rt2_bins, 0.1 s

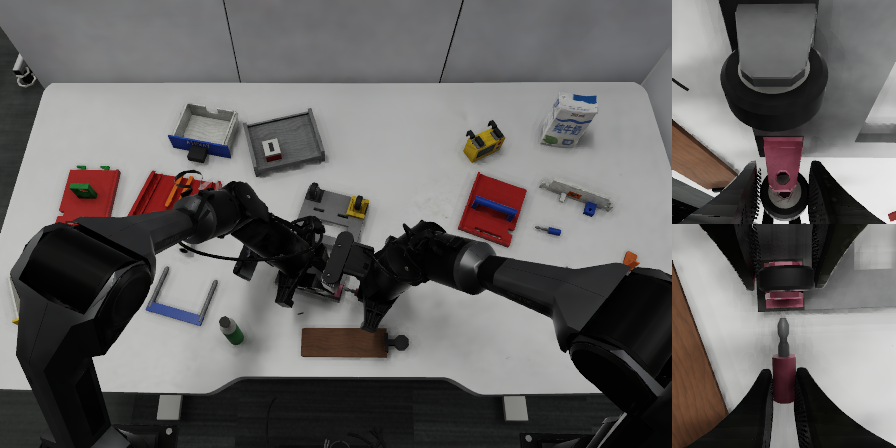R 242 -27 44, 7 24 -97, 96 -28 0, 11. L 263 38 43, -17 -57 -80, 96 -28 0, 24. Camera -14 16 840, 43 1 -90, 2 -100 0

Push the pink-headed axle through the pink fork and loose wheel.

0 128 128 128 128 128 128 255 128 128 127 128 128 128 255
